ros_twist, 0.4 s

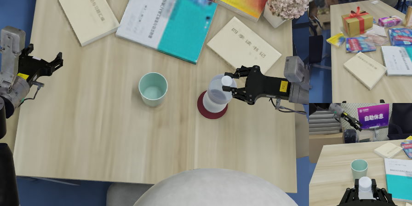R 398 -115 223, 17 95 -26, 98 -18 0, 26. L 468 345 178, 80 -18 -58, -25 -97 -4, 69. Camera 121 51 1088, 25 1 -97, 4 -100 0

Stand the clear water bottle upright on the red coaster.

right_twist: {linear: {x: -0.006, y: 0.003, z: -0.017}, angular: {x: 0.00, y: 0.00, z: 0.00}}
right_gripper: {position: 0.000}
left_twist: {linear: {x: 0.000, y: 0.000, z: 0.000}, angular: {x: 0.00, y: 0.00, z: 0.00}}
left_gripper: {position: 0.069}
